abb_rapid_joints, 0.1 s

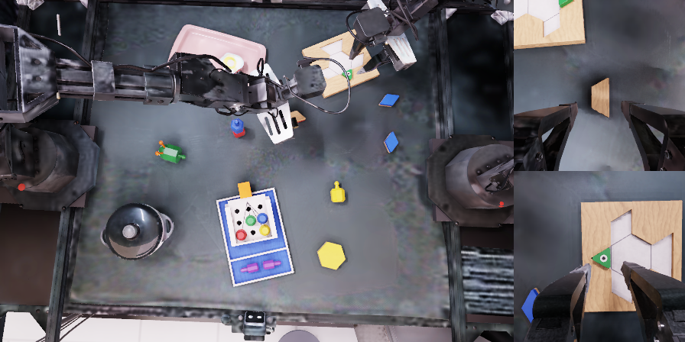R joints -61 8 29 38 56 -109, 250 -208 57, -22 45 -87, 90 44 0, 30. L joints 13 24 7 8 29 -14, 130 -54 56, 17 -46 -87, -94 -34 0, 49. Camera -104 4 708, 15 1 -99, 4 -100 0
T_ROB_R: MoveAbsJ [-60.7,8.2,29.3,37.5,56.0,-108.8], vmax, fine, tool0;
T_ROB_R: g_MoveTo 29.8;
T_ROB_L: MoveAbsJ [12.8,24.3,7.0,8.1,29.2,-14.4], vmax, fine, tool0;
T_ROB_L: g_MoveTo 49.0;

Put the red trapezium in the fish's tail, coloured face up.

T_ROB_R: g_MoveTo 29.6;
T_ROB_L: MoveAbsJ [13.0,27.2,6.9,8.8,26.2,-14.9], vmax, fine, tool0;
T_ROB_L: g_MoveTo 49.7;
